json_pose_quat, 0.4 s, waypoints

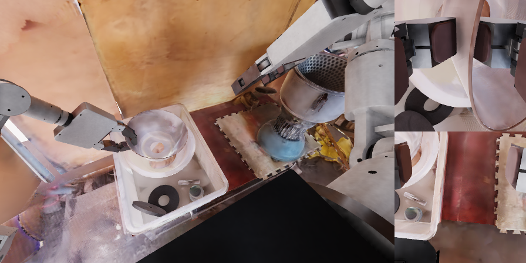R 380 -399 657, 56 3 -83, -1 -100 -5, 101. L 609 -1 338, 9 -50 -86, -5 -86 50, 15. Base. Head -29 48. Camera 54 -29 956, 58 -32 -75, -48 -88 0
{"right": {"position": [0.380, -0.399, 0.657], "rotation": [0.021, -0.956, 0.011, -0.293], "gripper": 0.101}, "left": {"position": [0.609, -0.001, 0.338], "rotation": [0.260, 0.964, -0.011, 0.051], "gripper": 0.015}, "base": [0.000, 0.000, 0.000], "head": [-0.504, 0.840]}

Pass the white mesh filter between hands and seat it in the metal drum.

{"left": {"position": [0.605, -0.007, 0.350], "rotation": [0.264, 0.963, -0.015, 0.048]}}
